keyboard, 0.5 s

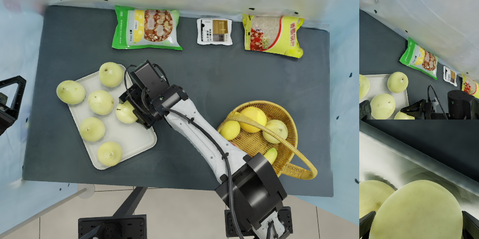R -137 666 95, -63 77 -7, 58 42 -70, 76. L -296 378 86, 23 53 82, 78 -60 17, 92. Camera 711, 2 99 10, 100 -2 0

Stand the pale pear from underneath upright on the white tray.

R> r1 z14
